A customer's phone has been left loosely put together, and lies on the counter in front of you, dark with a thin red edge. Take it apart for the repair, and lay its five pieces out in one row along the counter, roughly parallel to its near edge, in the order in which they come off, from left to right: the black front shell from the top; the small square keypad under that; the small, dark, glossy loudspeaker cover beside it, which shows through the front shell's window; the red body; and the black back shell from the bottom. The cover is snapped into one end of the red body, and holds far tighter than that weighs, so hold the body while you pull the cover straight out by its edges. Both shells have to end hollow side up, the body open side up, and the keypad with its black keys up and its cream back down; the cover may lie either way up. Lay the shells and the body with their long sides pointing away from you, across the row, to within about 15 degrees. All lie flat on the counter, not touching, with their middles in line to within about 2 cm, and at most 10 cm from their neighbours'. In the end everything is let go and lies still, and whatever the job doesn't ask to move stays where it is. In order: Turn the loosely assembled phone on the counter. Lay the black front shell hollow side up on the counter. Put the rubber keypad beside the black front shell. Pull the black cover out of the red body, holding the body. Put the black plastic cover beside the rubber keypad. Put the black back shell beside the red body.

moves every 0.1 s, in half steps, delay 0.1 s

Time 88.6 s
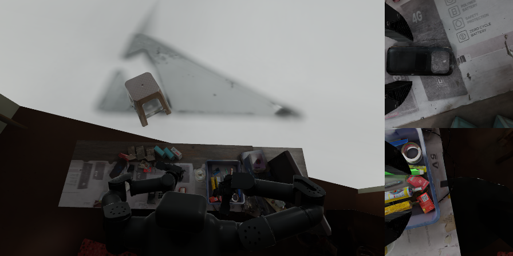C567 R541806267497599486402499520057e615703252 L472842302500600501538500593064e405753267

L504510498498500500479e505496510
L502502500500500500479
L502498502500500500484
L502500500500500500494
L502500500500500500494
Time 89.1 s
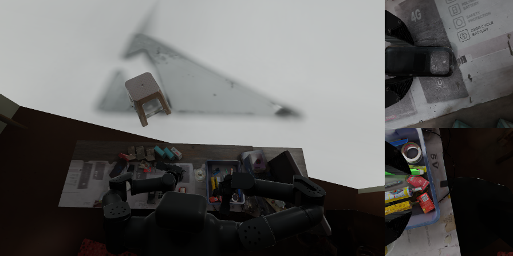C567 R541806267497599486402499520057e615703252 L472844302500600500537500593050e406753268

L502500500500500500494
L502488500500500500504
L500474500
L502468502
L500468502
L500480500
L498492502
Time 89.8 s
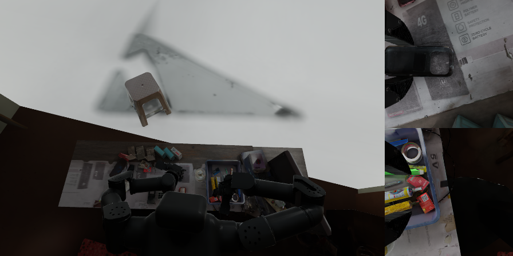C567 R541806267497599486402499520057e615703252 L473838301500600500537500593050e405751269

hold
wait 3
L511498481500516500500
L524498463500532500500
L531498450500538500500
L529496452500538500500
